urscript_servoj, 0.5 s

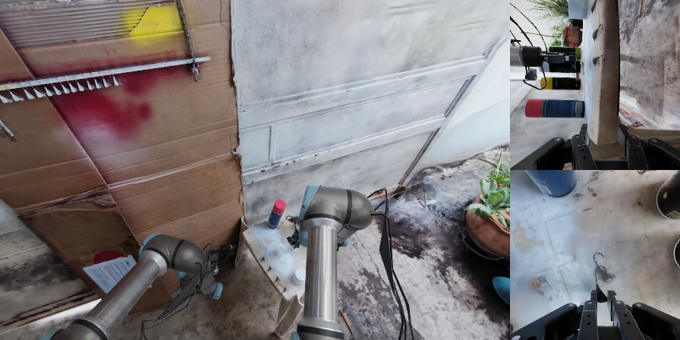R joints 79 -10 85 -159 -85 156, 611 -260 41, -9 10 -99, 22 -97 -11, 17. L joints 74 25 63 -241 -129 -72, 594 95 45, 49 -80 -34, -18 29 -94, 46. Camera -40 -14 1371, 68 -1 -73, -2 -100 0
servoj([1.3872, -0.1822, 1.4863, -2.7695, -1.4908, 2.7281]) # right
rq_move(204) # right
servoj([1.2912, 0.4396, 1.0934, -4.2115, -2.2582, -1.2620]) # left
rq_move(122) # left

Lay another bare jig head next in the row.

servoj([1.5841, -0.1792, 1.4500, -2.7544, -1.5068, 2.0169]) # right
rq_move(255) # right
